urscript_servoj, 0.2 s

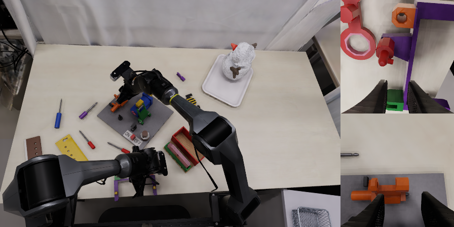R joints 40 131 -108 10 40 -19, 433 87 122, 35 42 -84, 79 -61 3, 38. L joints -71 107 -61 5 61 8, 116 45 60, 1 23 -97, -99 -14 -4, 21. Camera -3 0 859, 41 -11 -91, -2 -99 11
servoj([0.6931, 2.2883, -1.8825, 0.1708, 0.6901, -0.3262]) # right
rq_move(158) # right
servoj([-1.2430, 1.8682, -1.0662, 0.0894, 1.0560, 0.1481]) # left
rq_move(202) # left

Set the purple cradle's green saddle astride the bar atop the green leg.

rq_move(157) # right
servoj([-1.2603, 1.8911, -1.0915, 0.0632, 1.0930, 0.1673]) # left
rq_move(204) # left
